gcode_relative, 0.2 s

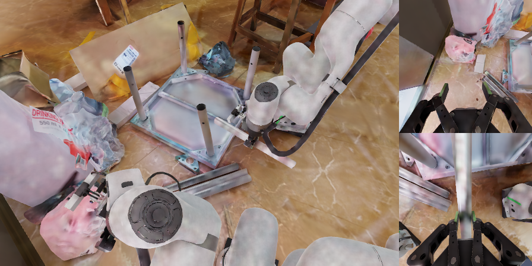R 97 -68 169, -4 -11 -99, -23 -97 12, 32. L 351 440 412, 50 0 -87, 0 -100 0, 85. Camera 100 490 1024, 22 -50 -84, -92 -40 0

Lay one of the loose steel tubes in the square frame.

T1 G91 G1 X23.0 Y-13.5 Z-4.2 A0.6 B0.4 C-0.1 S0.0
T2 G91 G1 X0.0 Y0.0 Z0.0 A0.0 B0.0 C0.0 S85.6
